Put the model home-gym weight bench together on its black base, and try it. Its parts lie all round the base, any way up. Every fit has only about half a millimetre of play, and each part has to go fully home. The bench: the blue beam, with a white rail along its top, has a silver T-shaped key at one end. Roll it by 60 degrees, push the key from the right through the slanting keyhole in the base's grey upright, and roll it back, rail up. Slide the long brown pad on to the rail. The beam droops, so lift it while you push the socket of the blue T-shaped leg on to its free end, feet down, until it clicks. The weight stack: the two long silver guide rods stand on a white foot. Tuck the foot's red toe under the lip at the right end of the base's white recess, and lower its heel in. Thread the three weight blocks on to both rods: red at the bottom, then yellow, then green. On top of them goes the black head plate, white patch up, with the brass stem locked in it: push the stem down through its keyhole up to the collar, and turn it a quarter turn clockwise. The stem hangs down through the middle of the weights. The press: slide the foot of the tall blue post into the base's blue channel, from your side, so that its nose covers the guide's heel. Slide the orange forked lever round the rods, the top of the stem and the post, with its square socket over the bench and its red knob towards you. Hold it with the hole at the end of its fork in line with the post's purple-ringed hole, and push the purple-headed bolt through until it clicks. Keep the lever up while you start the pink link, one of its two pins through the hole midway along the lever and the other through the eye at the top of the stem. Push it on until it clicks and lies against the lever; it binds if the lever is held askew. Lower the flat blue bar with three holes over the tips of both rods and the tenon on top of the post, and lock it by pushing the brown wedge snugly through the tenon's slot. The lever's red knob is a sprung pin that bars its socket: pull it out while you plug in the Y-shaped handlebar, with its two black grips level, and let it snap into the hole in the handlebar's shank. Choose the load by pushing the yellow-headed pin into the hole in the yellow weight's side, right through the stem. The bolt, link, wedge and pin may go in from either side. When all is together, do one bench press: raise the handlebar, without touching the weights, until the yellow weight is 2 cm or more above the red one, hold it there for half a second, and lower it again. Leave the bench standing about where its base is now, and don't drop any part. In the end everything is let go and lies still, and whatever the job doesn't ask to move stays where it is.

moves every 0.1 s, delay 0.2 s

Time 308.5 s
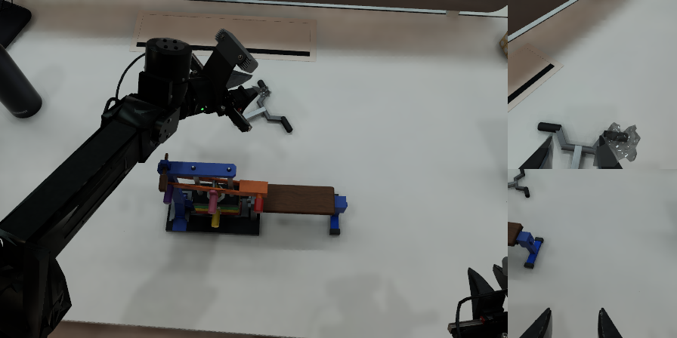C566 R573641284487558581599502515031 L497663369574545550555501417030

R503499504 L489540489505508495500
R503499504 L492528490505507496500
R502499504 L495508496505504497500
R501500502 L500497499504503498500
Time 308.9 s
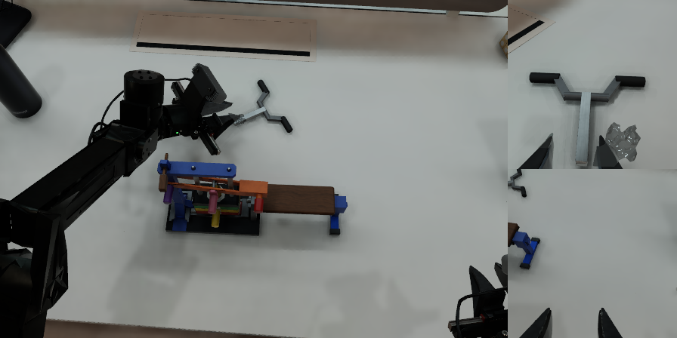C566 R573640285488558581599500514031 L491683366581541543548498412030

L501493501503502499500
L502494500
L502495500
L501496500
